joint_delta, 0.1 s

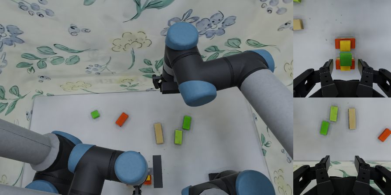R joints -168 -102 122 -110 -90 192, 344 -102 220, 0 0 -100, 0 100 0, 50. L joints -284 -113 149 -126 -90 -13, 68 31 101, 0 0 -100, -100 2 0, 51. Camera 9 -10 931, 40 0 -92, -5 -100 -2

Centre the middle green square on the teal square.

R500500500500500500499 L510497497505500509501
